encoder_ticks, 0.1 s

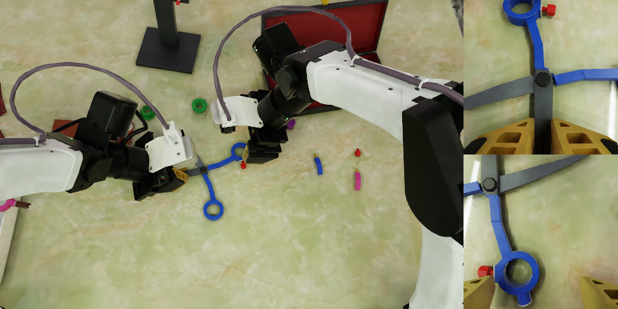R joints 28 119 84 -43 -24 -71, 351 -51 31, -3 44 -90, 98 17 5, 64. L joints -27 102 43 0 34 42, 286 66 15, 14 -69 -71, -98 -22 2, 12. Camera 2 3 707, 42 -4 -91, -2 -100 4
2361,3407,2999,1562,1776,1238,64,1746,3208,2536,2050,2438,2530,12

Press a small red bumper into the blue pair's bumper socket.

2362,3405,3003,1522,1727,1229,65,1746,3208,2536,2050,2437,2530,0
